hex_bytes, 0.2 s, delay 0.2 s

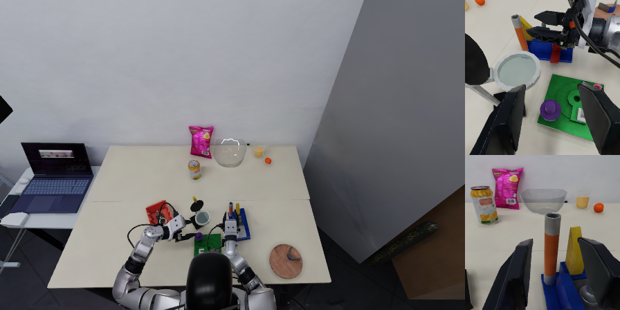R 8 974 485, -1 1 100, 100 -2 2, 41. L -152 916 391, 81 48 35, 36 7 -93, 48. Camera 1089, 1 76 65, 100 -2 0

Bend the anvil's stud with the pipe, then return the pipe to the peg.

81D8078E87E27F580D7F18008008008008008006A2
